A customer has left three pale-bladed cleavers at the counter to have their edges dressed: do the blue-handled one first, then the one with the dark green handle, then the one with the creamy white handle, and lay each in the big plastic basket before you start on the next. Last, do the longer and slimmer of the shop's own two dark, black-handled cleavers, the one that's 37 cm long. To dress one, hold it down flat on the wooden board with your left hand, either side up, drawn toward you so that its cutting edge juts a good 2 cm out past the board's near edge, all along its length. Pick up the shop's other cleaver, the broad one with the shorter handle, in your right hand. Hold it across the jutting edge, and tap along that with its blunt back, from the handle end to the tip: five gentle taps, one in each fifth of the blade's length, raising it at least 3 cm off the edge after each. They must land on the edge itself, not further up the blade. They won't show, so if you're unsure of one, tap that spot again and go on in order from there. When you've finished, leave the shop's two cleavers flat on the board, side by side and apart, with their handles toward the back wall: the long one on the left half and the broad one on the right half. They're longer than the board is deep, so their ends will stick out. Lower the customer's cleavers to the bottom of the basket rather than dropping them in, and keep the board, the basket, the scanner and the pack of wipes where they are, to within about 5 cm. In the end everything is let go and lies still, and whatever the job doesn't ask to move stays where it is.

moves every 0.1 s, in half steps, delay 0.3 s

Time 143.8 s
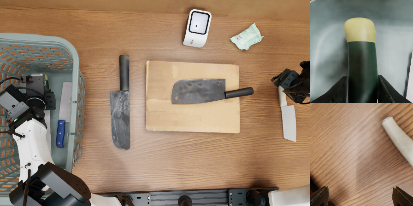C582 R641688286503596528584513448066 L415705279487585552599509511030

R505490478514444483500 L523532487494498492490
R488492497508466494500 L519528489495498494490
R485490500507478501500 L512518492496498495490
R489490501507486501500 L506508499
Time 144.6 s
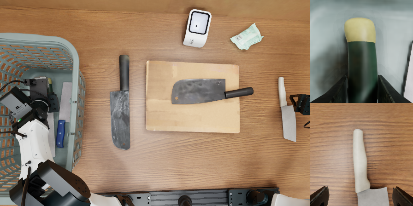C582 R657687276502588547600498500066 L417709277489586549599506512030

hold
R504500498
R505500497
R505500497
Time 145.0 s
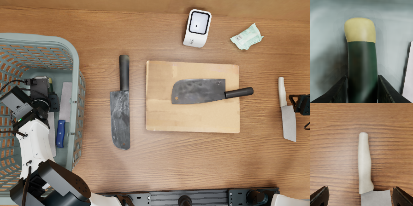C582 R655686276499587549600499503067 L417709277489586549599506512030

hold
hold
hold
R503522505 L500506500
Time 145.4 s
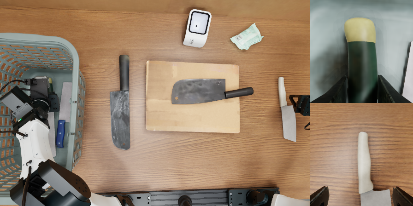C582 R656686276499587549600500503067 L417709277489586549599506512030

R506544513 L500514500
R507584519 L502520499
R504624522489500505500 L503524497
R495640513484500508500 L505516496499500498534
R491628509485500507500 L506514495498500496534
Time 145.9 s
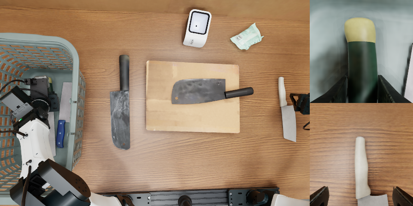C582 R657687278501585553600497503067 L417710277488586549599506512030

R492594506489502505500 L507512492498500496526
R490576507491502504500 L509508491496500495500
R487558501491500504500 L513490481496502495500
R486546498491500504500 L515468471496500495500
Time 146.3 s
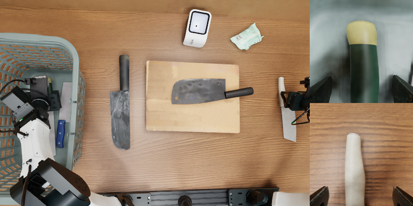C582 R659703282501586552600498503067 L416710278486585551599508513062

R487538495491500504500 L513454467
R487534495491500504500 L507440472
R487534495491500504500 L501448484
R487534495491500504500 L501464488
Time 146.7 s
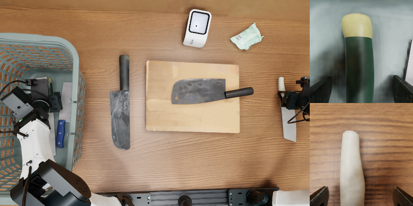C582 R660708283500586552600498502067 L418709276489587548599506513062

R489528496493500503500 L501482488
R495514498 L503488488
R499504498 L501488488
L501486488
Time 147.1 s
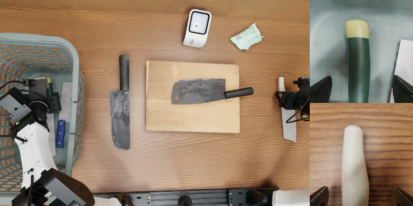C582 R658711283499587549600500503067 L419704275488586549599507513062

L500486491
L497486495
L498492496
hold
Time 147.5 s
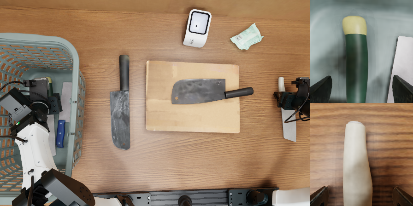C582 R658712282499587549600500502067 L419704274489587548599506512062

hold
hold
hold
hold
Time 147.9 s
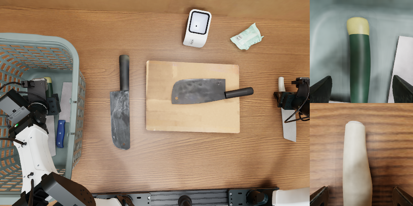C582 R658712282499587548600500502067 L419702274488586549599507512062

hold
R500500500500500500460
R500500500500500500460
R500500500500500500460
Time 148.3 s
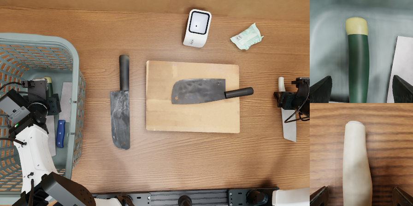C582 R658712282499587548600500502067 L419702274489586549599506512062

R500500500500500500471
R500500500500500500472
R500500500500500500472
R500500500500500500472
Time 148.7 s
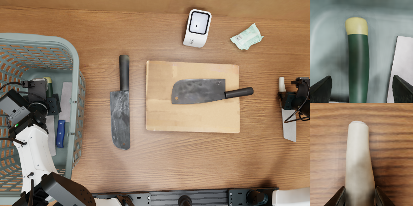C582 R658712282499587548600500502029 L419702274489586549599506512062

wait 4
R500468500 L499468512507506506500
R500436500 L498436523514510511500
R496386506 L499386545526520523500
R496340520513500499490 L499350564536526534500
R473310550532500503490 L505328577544534542500
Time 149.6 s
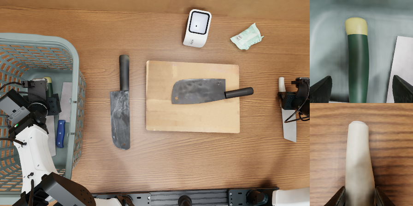C582 R657712281498589546600501502028 L419701274488586550599507511062

R447300566545502508490 L512318583549538548500
R405320562547500525490 L529314581548540551500
R380342551545498536490 L541314574546542551500
R369356541541496545490 L552314564546540551500
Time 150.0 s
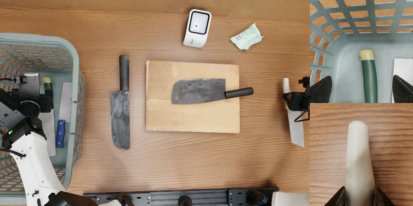C582 R653697280495590543600505502028 L418681280482574565598521504062

R360362532541494550490 L557312555547540553500
R353372515536490554490 L572316546547540553500
R349382502530486559490 L584320538545540554500
R346386486524482562490 L602332530544542552500
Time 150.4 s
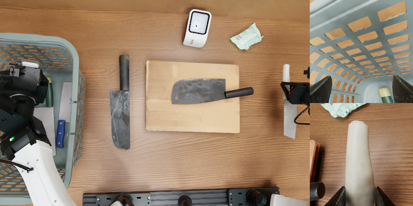C582 R636678287481579558598519505028 L422655289480550584589546494062

R347386474521478563490 L615344524541544551500
R347386456516472563490 L635380515539548550500
R349386446512470563490 L647412509537550551500
R355390430507464563490 L666460500530554550500
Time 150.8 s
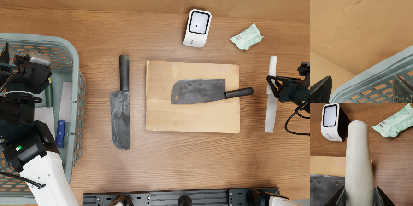C582 R612666289459563566589542515028 L434627294487522597571570493062

R358392418502462561490 L672496495523556549500
R368398400496456559490 L677516486519558546500
R374400389493452556490 L678520479518560544500
R386408374489448552490 L676524465520562544500
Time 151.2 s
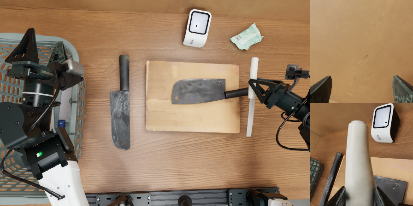C582 R589655283434545560571565529028 L457612295510500599547588495062

R395416364485446549490 L675528454524562542500
R413428364484446542490 L669536441526562541500
R428438368484448536490 L665540432527562538500
R450452387484456527490 L654542420529562535500
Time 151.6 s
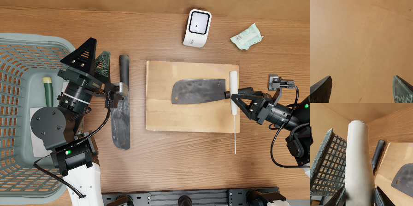C582 R569645268413527541543581539028 L485615290542495591525597493062

R465460401488462521490 L650544410533562533500
R482464433493474514490 L641548399534562531500
R493466457500484509490 L634550389536562530500
R499468474505490506490 L616546389536560525500
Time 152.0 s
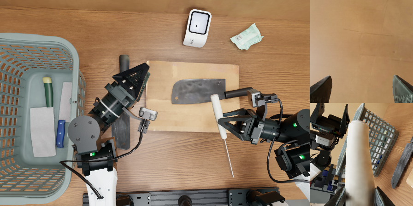C582 R556640251403514518520590538028 L511621279570494571505600503062

R501468478509492505490 L601542389538556520500
R501470479509494505490 L576536407532546516500
R501470479511494504490 L559532422526538512500
R501474484509494505490 L536518455517524508500
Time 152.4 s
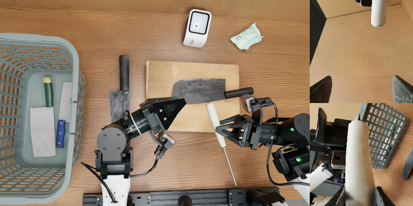C582 R555639247401511511515593534028 L531628261590495544495598521062

R500484491506496504490 L522512476511514504500
R499492498 L514506491504506500500
L512506497
L510506498
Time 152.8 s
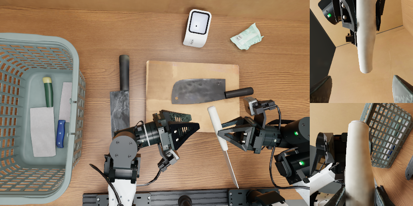C582 R555636244401509509512592537028 L539632250596496527494594533062

L511506499
L507506501
L504506505
L503506505
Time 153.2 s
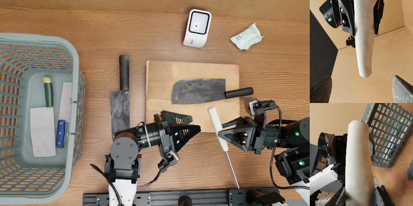C582 R555636244401509508511592538028 L540632249597496525495593536062

L503506505
L502506504
L499504503
hold
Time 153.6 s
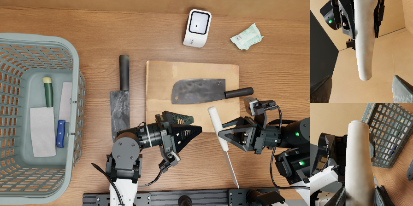C582 R555636244401508508511592538028 L541632249597496524495593536062

hold
hold
hold
L522498510499500503500
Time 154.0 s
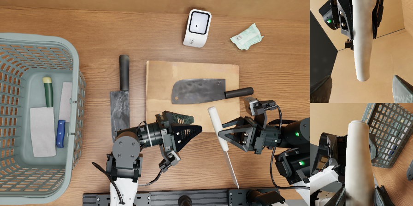C582 R555636244401508508511592538028 L541632249597496524495594535062

L545496517
L557486522504498505500
L552470531512494503500
L540466530514492502500
L533470529512492501500
L520472524512492501500
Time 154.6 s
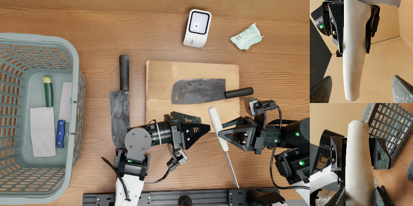C582 R555636244401508508511592538028 L548636249598499521495596528062

L510472517512494501500
L504472514511496499500
L503472512511496499500
L502474510511498499500
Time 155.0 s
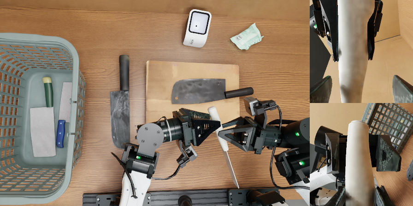C582 R555636244401508509511592538028 L553635252597501522493595529062

L502472510511498499500
L501480506509498500500
L502490504
L501496502
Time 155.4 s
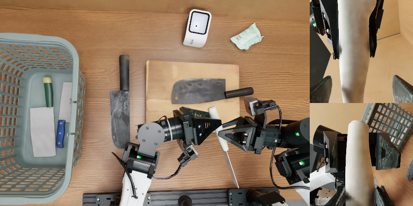C582 R555636244401508509511592538028 L553633253597500523492595531062

L500496500
hold
hold
hold
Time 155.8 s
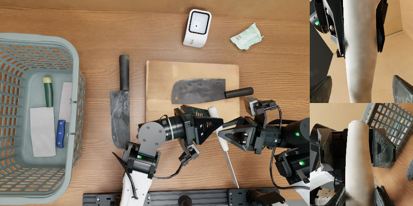C582 R555636244401508509511592538028 L554632253597500524492594533062

L499498498499500498460
L499498498499500498460
L499498498500500500460
L499502498497500499475
L499500498497500499476
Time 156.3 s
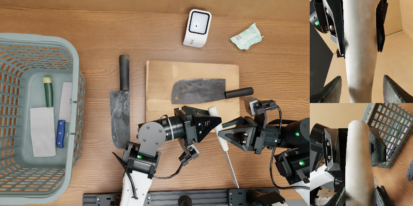C582 R555636244401508509511592538028 L554632253597500524492594534034

L500502500497500499476
hold
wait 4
R501500497500500500540
R499500498500500500540
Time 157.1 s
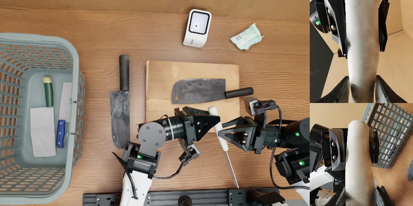C582 R555636244401508509511592538028 L554631253597499524492594534025

R500502500500500500530
R501506502
R501508502
R501508502
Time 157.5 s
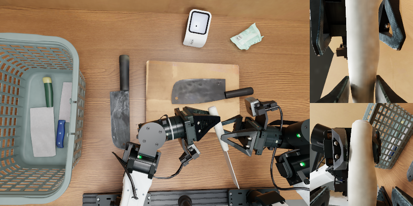C582 R555635244401508509511591539065 L554631253597499524493594533025

R529506500 L500504500
R556504498
R566500496
R560490492509498500500
R535484490513494500500
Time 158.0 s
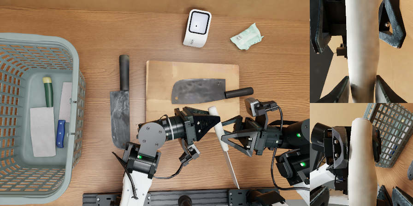C582 R557635244401509509511592536066 L554631253597499524493594533025

R517478494519494502500
R507478497519496502500
R507484501512500501500
R508486503510500502500
